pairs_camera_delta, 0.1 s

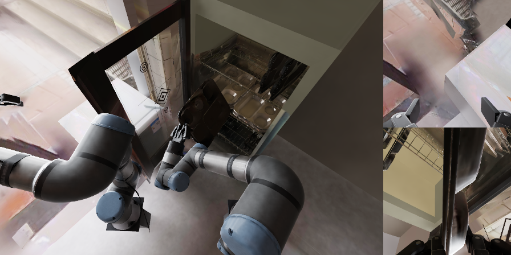R -29 -32 875, 32 -92 24, -59 0 80, 32. L -724 -85 731, -8 8 99, 98 -20 9, 88. Camera 1314, 0 -53 -85

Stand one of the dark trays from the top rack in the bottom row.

R: position x=+0 y=+64 z=+108 rotation rx=-0.6 ry=+1.4 rz=+1.5 grip=-32 | L: position x=+0 y=+0 z=+0
